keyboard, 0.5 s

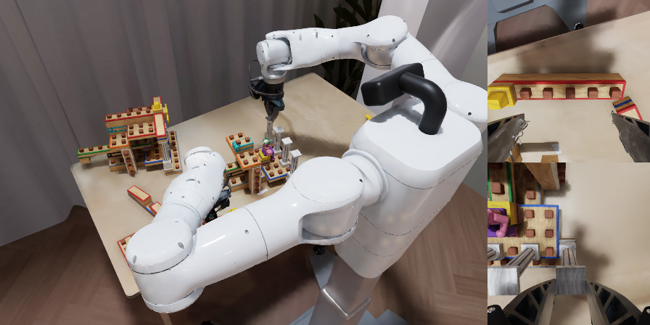R 99 793 1008, 0 100 2, -38 -1 92, 28. L -114 846 634, -9 96 25, -95 0 -33, 86. Camera 957, 0 71 70, 100 0 0

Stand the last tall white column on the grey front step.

R> x28 L> a3 f33 w4
